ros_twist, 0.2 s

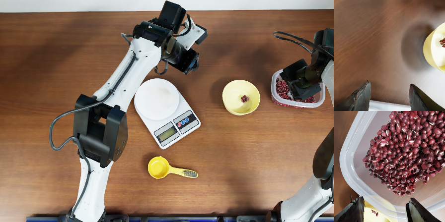R 407 -319 100, 22 10 -97, -85 -47 -24, 38. L 464 -27 139, 18 -49 -85, -66 -70 26, 42. Camera 29 35 908, 34 1 -94, 0 -100 -1

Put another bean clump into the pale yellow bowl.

right_twist: {linear: {x: 0.000, y: 0.000, z: -0.014}, angular: {x: 0.01, y: 0.03, z: 0.00}}
right_gripper: {position: 0.037}
left_twist: {linear: {x: 0.000, y: 0.000, z: 0.000}, angular: {x: 0.00, y: 0.00, z: 0.00}}
left_gripper: {position: 0.042}
